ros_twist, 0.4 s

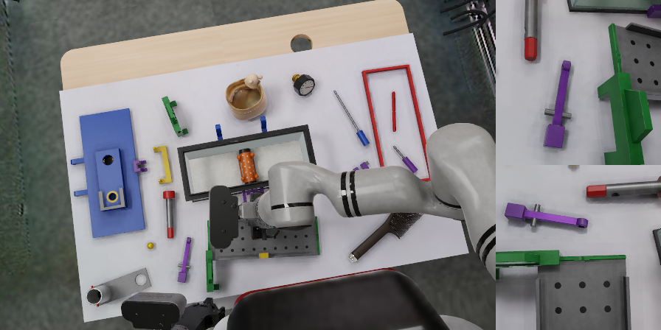R 216 13 45, 2 15 -99, 99 -13 0, 20. L 66 127 40, 29 -33 -90, -18 -94 28, 0. Camera 155 35 984, 18 -3 -98, -17 -98 0

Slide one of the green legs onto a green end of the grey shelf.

right_twist: {linear: {x: 0.001, y: 0.003, z: -0.016}, angular: {x: 0.00, y: 0.00, z: 0.00}}
right_gripper: {position: 0.008}
left_twist: {linear: {x: 0.000, y: 0.000, z: 0.000}, angular: {x: 0.00, y: 0.00, z: 0.00}}
left_gripper: {position: 0.000}
